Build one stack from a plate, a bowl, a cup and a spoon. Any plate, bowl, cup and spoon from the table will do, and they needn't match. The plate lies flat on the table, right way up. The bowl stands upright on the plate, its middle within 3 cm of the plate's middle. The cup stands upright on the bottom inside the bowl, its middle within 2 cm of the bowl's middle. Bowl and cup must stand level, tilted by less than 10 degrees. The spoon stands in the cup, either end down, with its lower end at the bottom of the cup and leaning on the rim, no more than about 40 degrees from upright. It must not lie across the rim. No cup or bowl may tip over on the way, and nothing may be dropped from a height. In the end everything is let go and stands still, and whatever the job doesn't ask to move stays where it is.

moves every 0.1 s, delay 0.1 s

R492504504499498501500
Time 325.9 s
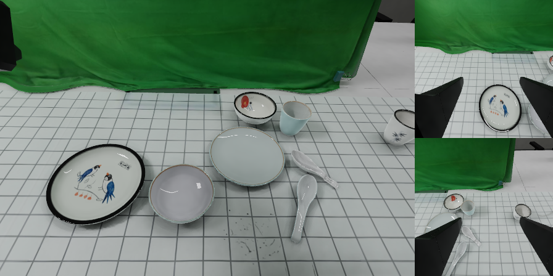C547 R582537319499562579600500501086 L432537318498563578600499503084

R471516514495492504500
R441533524489484507500
R413549526484478510500
R394562517481475510500
R385571501478475509500
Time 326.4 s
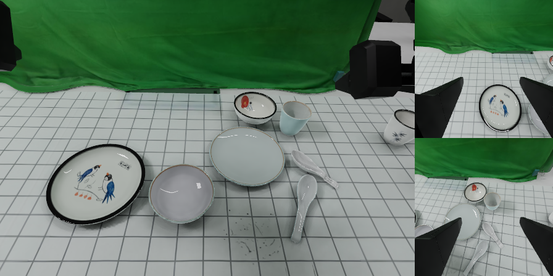C547 R550556329472575560595514527086 L432537318498563578600499503084

R387572484478476507500
R402569472479479505500
R424556469484484503500
R454534477490490501500
R481512491496496501500
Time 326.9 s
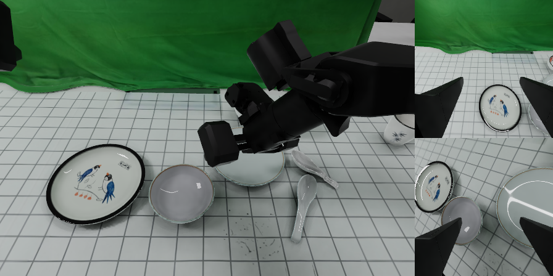C547 R507587317453586522582532548086 L432537318498563578600499503084

R496500500
hold
hold
hold
hold
R497505498500500500460
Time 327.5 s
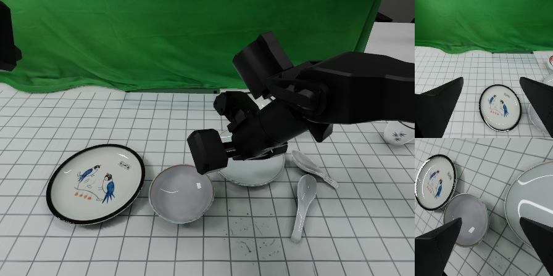C547 R507587317453585522581533548086 L432537318498563578600499503084

R496509499500500500460
R496508498500500500460
R497507498500500500480
R497508499
R497508499
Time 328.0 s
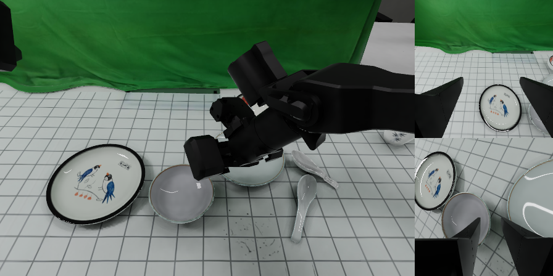C547 R505591316452585522581533548031 L432537318498563578600499503084

R498509499
R498508498
R497507498
R498506498
R498505499
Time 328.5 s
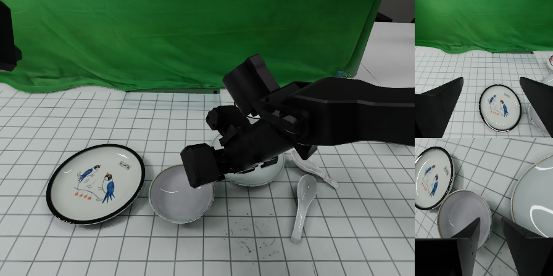C547 R504594315452585522581533548031 L432537318498563578600499503084

R499506500
R498505499
R498504499
R498505499
R499504500
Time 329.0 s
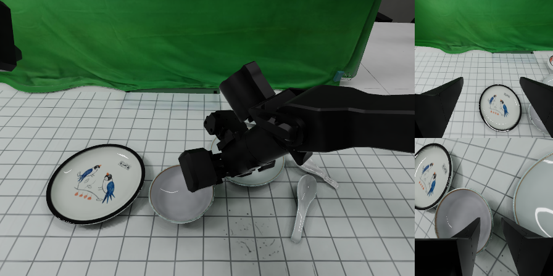C547 R503596315452585522581533548031 L432537318498563578600499503084

R499505499
R499504499
R499505499
R499505500
R499506499
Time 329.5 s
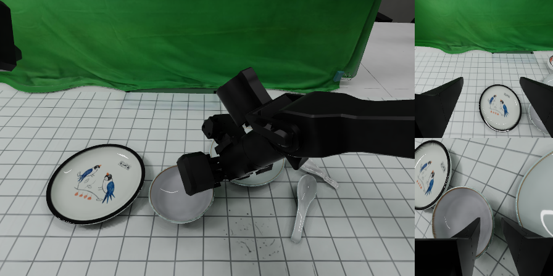C547 R502598315452585522581533548031 L432537318498563578600499503084

R498505499
R499503499
hold
hold
hold
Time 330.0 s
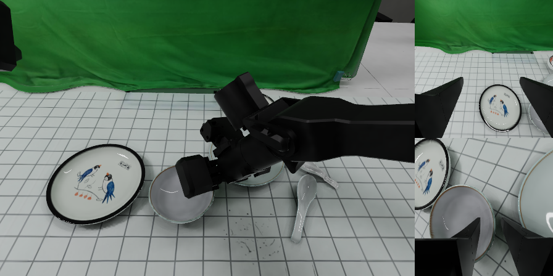C547 R502600314452585522581533548031 L432537318498563578600499503084

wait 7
R500501500500500501469
R500500500500500501469
R500500500500500500484
R500499500500500500495
R499499500500500500495
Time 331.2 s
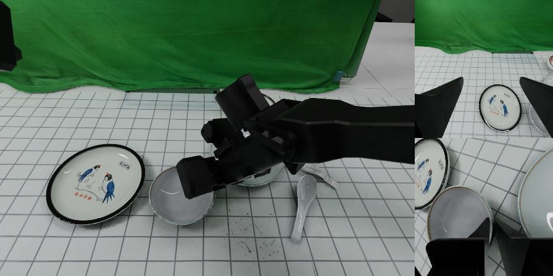C547 R502600314452585522581533548005 L432537318498563578600499503084

R500499501500500500495
R500493501
R499487501
R499484501
R499484501
R500485500
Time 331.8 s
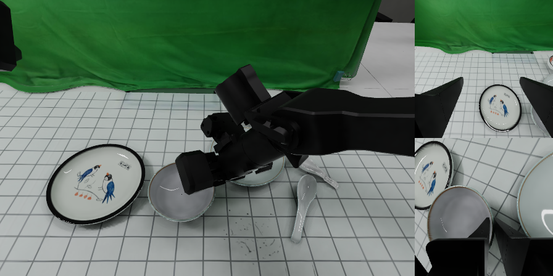C547 R502596314453585521581533548005 L432537318498563578600499503084

R500484500
R500484500
R500484501
R500485500
R499484500
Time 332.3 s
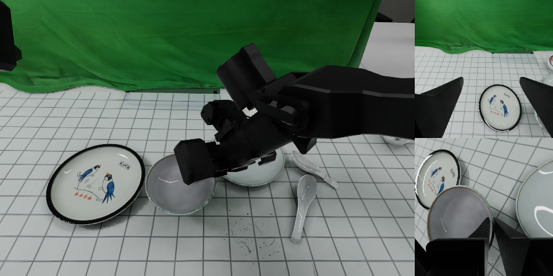C547 R502589314453585521581533548005 L432537318498563578600499503084

R499484500
R499483500
R500489501
R500495501
hold
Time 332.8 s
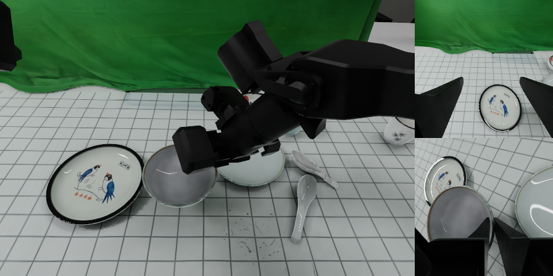C547 R502583315452585521581533548005 L432537318498563578600499503084

hold
R509502510501503501495
R535510532501510500495
R568518553500519500495
R589521560500523500495
R588520550500522500495
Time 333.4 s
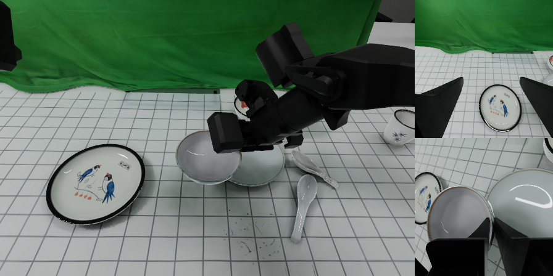C547 R525589332458585532590533529005 L432537318498563578600499503084

R561513530500514500495
R525505511500506500495
R504500502
hold
hold
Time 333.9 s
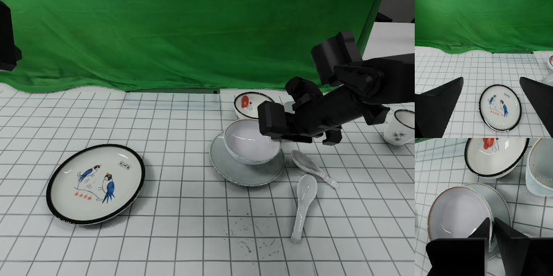C547 R540593339463585537593533517005 L432537318498563578600499503084

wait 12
R500503500
R499505500
R500505500
R499506499
R500506500
R500505500
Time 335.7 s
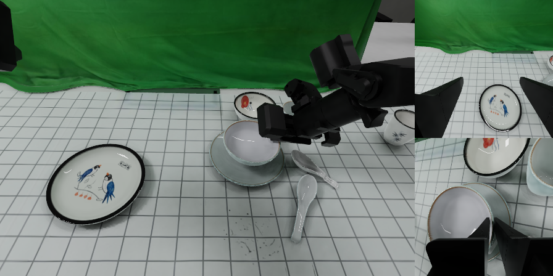C547 R540594339462585537593533517005 L432537318498563578600499503084

R500505500
R500505499
R500506499
R500506500
R499505500
